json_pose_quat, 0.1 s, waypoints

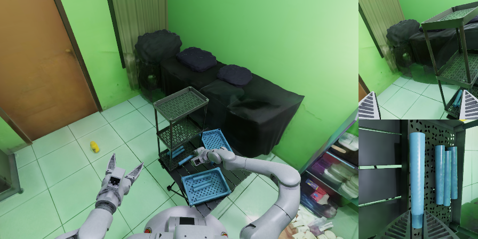R 601 -22 74, 48 39 -79, 61 50 61, 15. L 290 291 486, 94 -1 -34, -11 -96 -27, 119. Camera -125 59 1187, 70 2 -72, 5 -100 2
{"right": {"position": [0.601, -0.022, 0.074], "rotation": [0.141, 0.404, 0.855, 0.293], "gripper": 0.015}, "left": {"position": [0.290, 0.291, 0.486], "rotation": [0.082, -0.809, 0.123, -0.569], "gripper": 0.119}}

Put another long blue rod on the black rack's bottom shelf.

{"right": {"position": [0.611, -0.012, 0.069], "rotation": [0.139, 0.404, 0.855, 0.293], "gripper": 0.000}}
